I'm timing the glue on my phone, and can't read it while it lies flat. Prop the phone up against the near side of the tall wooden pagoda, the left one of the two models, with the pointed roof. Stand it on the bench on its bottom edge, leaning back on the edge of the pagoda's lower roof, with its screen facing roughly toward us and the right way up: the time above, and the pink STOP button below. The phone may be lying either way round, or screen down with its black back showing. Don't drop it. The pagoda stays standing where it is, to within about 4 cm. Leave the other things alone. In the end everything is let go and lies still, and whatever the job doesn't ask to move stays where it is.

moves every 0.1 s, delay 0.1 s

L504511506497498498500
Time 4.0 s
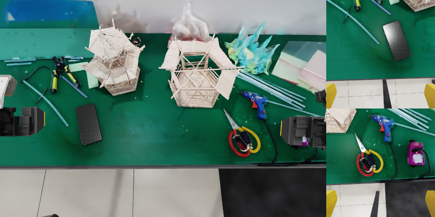C565 R586629297500586551600502496094 L411627306503587549600501493094

L508521513493496497500
L514541526488492495500
L519554535484489494500
L522562537481485494500
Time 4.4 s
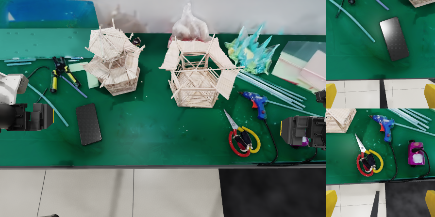C565 R586629297500586551600502496094 L414636312505591541600497496094

L522562537480483496500
L522560537481482498500
L522558539483482500500
L518545538488484502500
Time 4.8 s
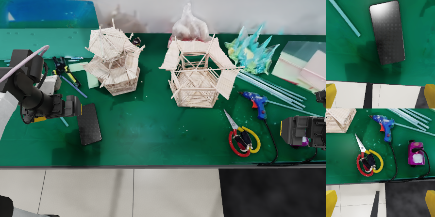C565 R586629297500586551600502496094 L423663324505599512599494513094

L516534535492486503500
L511520528497489504500
L508512522499492503500
L504503515501495503500
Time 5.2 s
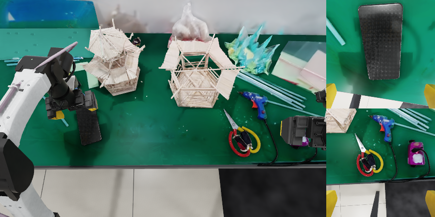C565 R586629297500586550600502496094 L427674332502600502597498523094

L502497511502497502500
L501495509503498502500
L501495508503499501500
L501496507
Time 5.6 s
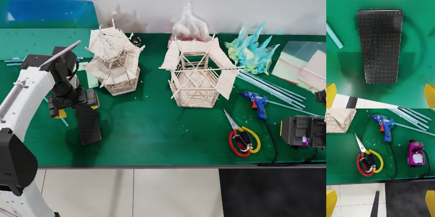C565 R586629297500586550600502496094 L428675334501600501597499526094

L502496507
L501497506
L501498504
hold
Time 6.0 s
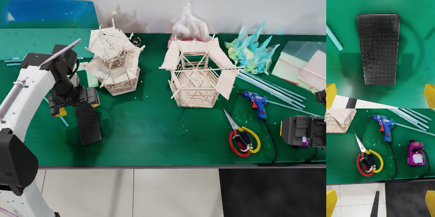C565 R586629297500586550600502496094 L428674335500600503597499526094

hold
hold
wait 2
L501509497
L501518493
